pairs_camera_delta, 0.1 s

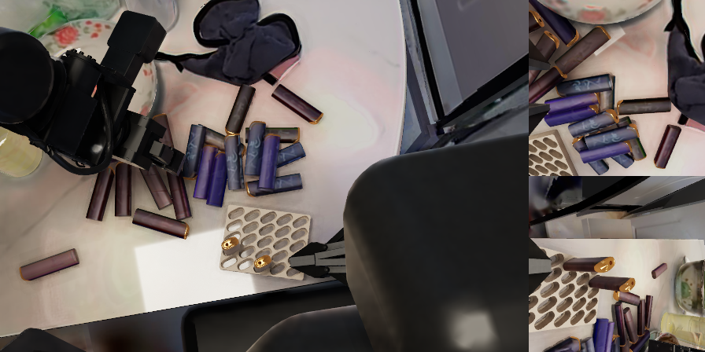R 53 112 840, -83 16 54, -5 -98 21, 0. L -130 -22 824, 32 25 91, 87 30 -39, 33. Camera 874, 0 -22 -97

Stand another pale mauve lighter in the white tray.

R: position x=+4 y=+3 z=+6 rotation rx=-0.5 ry=+1.2 rz=+0.0 | L: position x=+4 y=-5 z=+2 rotation rx=-2.7 ry=-5.9 rz=-6.9 grip=+1
